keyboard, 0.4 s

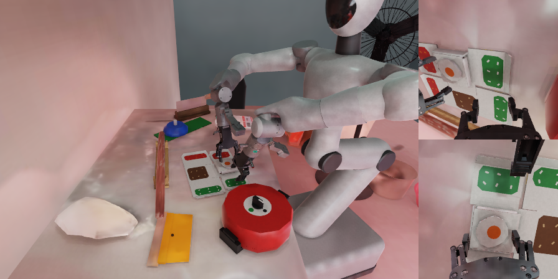R 76 586 859, 14 95 -29, -89 0 -45, 69. L 97 565 728, -27 90 35, 23 41 -88, 49. Camera 646, 0 51 86, 100 1 0

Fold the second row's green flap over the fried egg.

R> a9 r6 w23 k2 q13 j8 L> x1
